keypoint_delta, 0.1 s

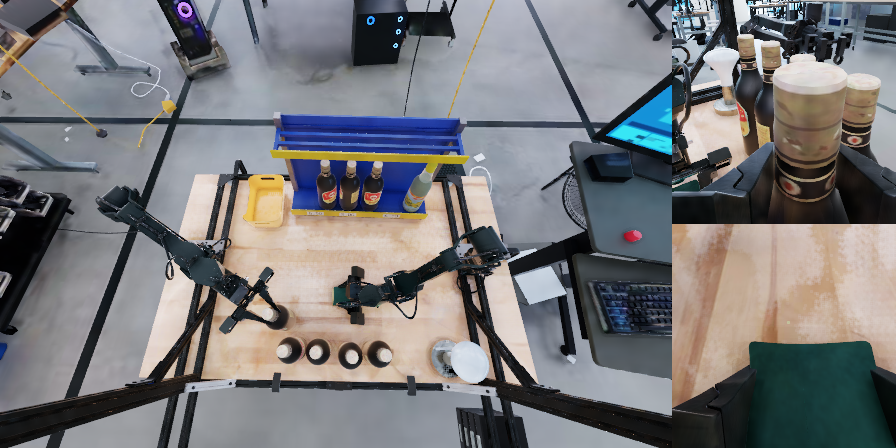R 9 914 143, -81 59 3, 3 -2 100, 51. L -159 699 61, 82 20 -53, -55 2 -84, 28. Camera 929, 0 91 41, 100 0 0

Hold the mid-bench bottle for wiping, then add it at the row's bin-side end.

R500500500501500540499501460 L468499464503494507475495458
